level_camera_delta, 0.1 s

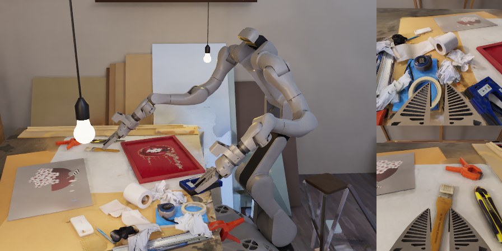R -482 819 1905, -73 67 -9, -10 1 99, 43. L 43 755 1316, -72 70 -4, -6 0 100, 30. Camera 855, 0 34 94, 100 0 0

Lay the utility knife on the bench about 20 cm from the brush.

R502463501499500498509 L500500500500500500502
